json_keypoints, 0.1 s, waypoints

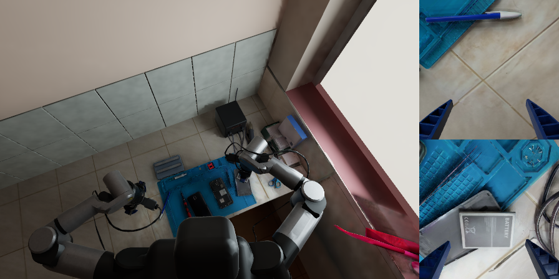R 396 -235 51, 0 0 -100, 89 -46 0, 89. L 275 287 100, 0 0 -100, -92 38 0, 87. Camera 75 -42 1254, 39 -1 -92, -5 -100 -1
{"right": {"points": [396.5, -234.8, 170.8, 347.9, -210.3, 50.8, 444.6, -260.3, 50.8]}, "left": {"points": [275.6, 287.2, 220.3, 225.5, 307.5, 100.5, 324.6, 266.7, 100.2]}}

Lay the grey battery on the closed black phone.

{"right": {"points": [396.7, -232.8, 160.8, 348.6, -208.4, 40.8, 444.2, -258.2, 40.8]}, "left": {"points": [275.6, 287.2, 220.2, 225.7, 307.4, 100.4, 324.5, 266.7, 100.0]}}
